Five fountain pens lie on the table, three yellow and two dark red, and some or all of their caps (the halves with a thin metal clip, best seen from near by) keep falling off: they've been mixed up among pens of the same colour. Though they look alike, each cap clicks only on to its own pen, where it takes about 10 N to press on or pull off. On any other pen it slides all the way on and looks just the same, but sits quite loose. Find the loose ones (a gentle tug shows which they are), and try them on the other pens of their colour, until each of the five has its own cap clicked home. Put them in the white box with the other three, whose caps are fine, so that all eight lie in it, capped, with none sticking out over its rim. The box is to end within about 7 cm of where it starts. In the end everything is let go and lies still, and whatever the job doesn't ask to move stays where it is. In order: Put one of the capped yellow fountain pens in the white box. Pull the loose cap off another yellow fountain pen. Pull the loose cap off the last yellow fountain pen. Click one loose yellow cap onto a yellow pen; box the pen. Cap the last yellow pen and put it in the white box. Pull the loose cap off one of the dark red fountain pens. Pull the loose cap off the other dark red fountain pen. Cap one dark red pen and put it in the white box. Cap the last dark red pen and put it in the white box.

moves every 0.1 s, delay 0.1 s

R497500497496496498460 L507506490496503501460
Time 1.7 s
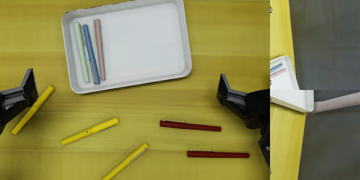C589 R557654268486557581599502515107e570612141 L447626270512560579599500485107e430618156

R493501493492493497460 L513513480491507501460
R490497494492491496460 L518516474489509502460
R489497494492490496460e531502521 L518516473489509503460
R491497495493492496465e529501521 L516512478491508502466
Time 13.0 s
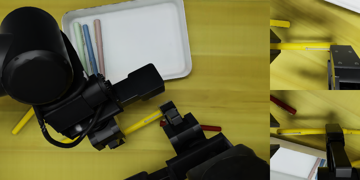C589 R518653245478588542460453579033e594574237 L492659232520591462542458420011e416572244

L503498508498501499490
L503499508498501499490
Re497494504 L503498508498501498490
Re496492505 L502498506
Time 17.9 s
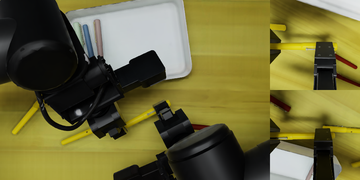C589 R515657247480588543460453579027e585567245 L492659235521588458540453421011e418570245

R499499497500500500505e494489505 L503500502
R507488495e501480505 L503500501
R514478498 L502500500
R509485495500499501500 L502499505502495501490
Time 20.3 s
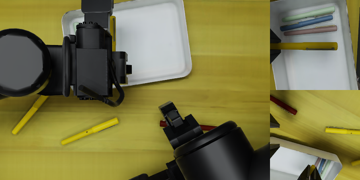C589 R518652244479588542460453579031e583554248 L490658265504600500600496502011e411575240

L501499505500496501490
L501499505500496501490
L501499506500494502490
L501498507500493502490
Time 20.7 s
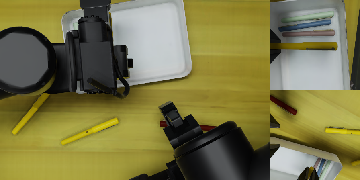C589 R518652244479588542460453579031e582554248 L490658267501600500600499509011e412575240

L502498506500495502490e506493506
L502499504e504493506
Re499495501 L501499503
Re499495501
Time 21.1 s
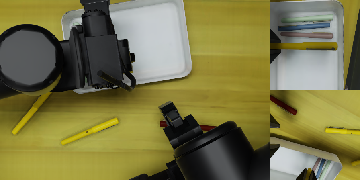C589 R518652244479588542460453579031e582554248 L490658268500600500599500514011e414574242

hold
hold
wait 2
L500511499
L500523499
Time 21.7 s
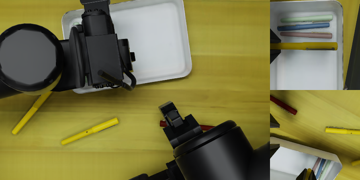C589 R518652244479588542460453579031e582553249 L490659269500600501599500514011e415575242

L499529496
L499528496
L500524497
L500521498
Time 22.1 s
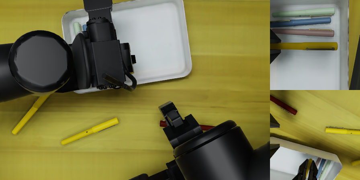C589 R518652244479588542460453578031e582553249 L490668269500600501599500514011e417578241

L500515498
L499511498
L499507498
L499504498
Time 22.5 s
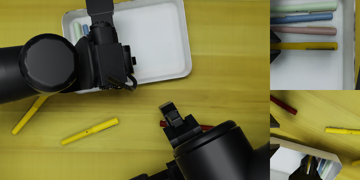C589 R518652244479588542460453579031e582553249 L490674268500600500599500514011e419580241

L500502499499500500517
L500502499499500500517
L501501499500500500514
hold
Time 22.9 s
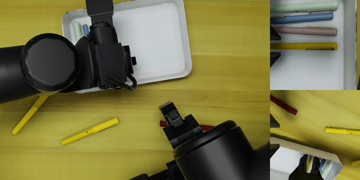C589 R518652244479588542460453579031e582553249 L490674268500600500599500514026e419581241

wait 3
L500500500
L500499500
L500482500
L500466500
L497454499501504499506
